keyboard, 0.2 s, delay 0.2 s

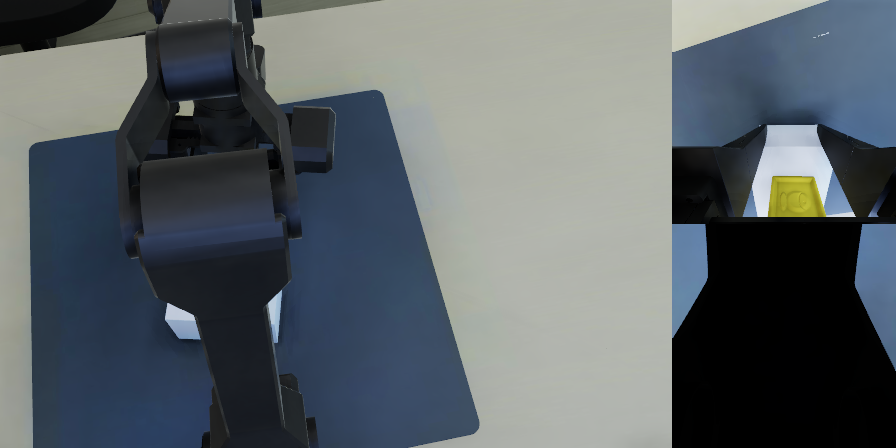R -90 659 418, 0 100 -1, 100 0 -5, 58. Camera 702, 1 87 48, 100 -1 0

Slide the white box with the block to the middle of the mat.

> d1 r29 w14 z14
